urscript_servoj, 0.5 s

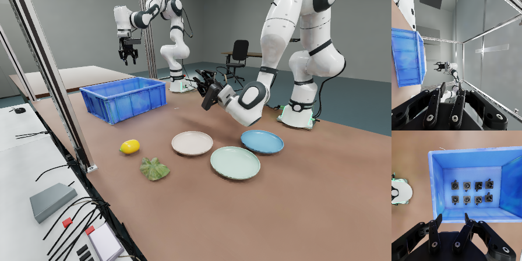R joints 31 -28 -33 -141 -17 115 -85, 411 -568 292, 0 0 -100, 100 7 0, 67. L joints -24 27 9 -133 -115 69 67, 453 133 311, 1 -91 42, -1 42 91, 40. Camera 1082 696 479, -64 -59 -49, -67 74 0
servoj([0.5331, -0.4924, -0.5794, -2.4585, -0.2901, 2.0038, -1.4905]) # right
rq_move(63) # right
servoj([-0.4156, 0.4799, 0.1539, -2.3134, -2.0104, 1.2046, 1.1639]) # left
rq_move(141) # left

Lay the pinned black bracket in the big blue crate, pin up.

servoj([0.5325, -0.4858, -0.5794, -2.4582, -0.2901, 2.0038, -1.4905]) # right
rq_move(65) # right
